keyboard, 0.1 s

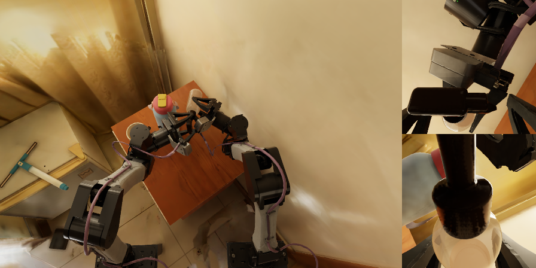R -18 721 423, -86 -18 47, 34 -90 28, 48. L -23 715 345, 87 3 49, 14 95 -29, 76. Camera 927, 1 92 39, 100 -2 0

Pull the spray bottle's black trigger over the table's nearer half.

R> a1 x43 L> r1 w1 x41
